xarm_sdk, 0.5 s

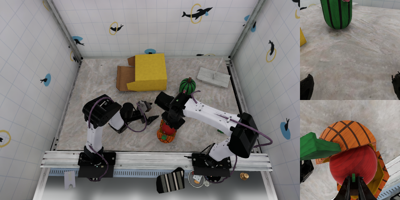R 156 -88 134, 2 8 -100, -72 -69 -7, 9. L 279 2 52, 41 -88 -26, -90 -43 2, 91. Camera -165 -14 946, 50 4 -87, 2 -100 -3
right.set_servo_cartesian([155.7, -88.0, 134.4, -176.1, 2.5, -46.1])
right.set_gripper_position(87)
left.set_servo_cartesian([278.8, 2.1, 52.0, 176.3, -74.9, -61.3])
left.set_gripper_position(845)

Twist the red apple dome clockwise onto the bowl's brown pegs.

right.set_servo_cartesian([149.3, -103.9, 127.0, -180.6, 0.6, -46.8])
right.set_gripper_position(0)
left.set_gripper_position(850)
